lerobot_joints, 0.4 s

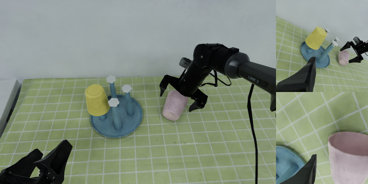R joints 21 129 -105 12 58 40, 460 -90 58, 14 24 -96, -42 -87 -27, 100. L joints -19 22 -6 -14 -1 -25, 211 223 207, 92 -33 -20, -15 -80 59, 100. Camera 29 40 575, 67 0 -74, -2 -100 -2
{"right_j1.pos": 20.9, "right_j2.pos": 128.9, "right_j3.pos": -105.1, "right_j4.pos": 12.0, "right_j5.pos": 57.8, "right_j6.pos": 40.2, "right_grip.pos": 100, "left_j1.pos": -19.2, "left_j2.pos": 22.2, "left_j3.pos": -6.2, "left_j4.pos": -13.5, "left_j5.pos": -1.5, "left_j6.pos": -24.9, "left_grip.pos": 100}

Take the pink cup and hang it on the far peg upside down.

{"right_j1.pos": 21.9, "right_j2.pos": 132.4, "right_j3.pos": -107.0, "right_j4.pos": 10.8, "right_j5.pos": 57.3, "right_j6.pos": 40.6, "right_grip.pos": 100, "left_j1.pos": -19.2, "left_j2.pos": 22.2, "left_j3.pos": -6.2, "left_j4.pos": -13.5, "left_j5.pos": -1.5, "left_j6.pos": -24.9, "left_grip.pos": 100}
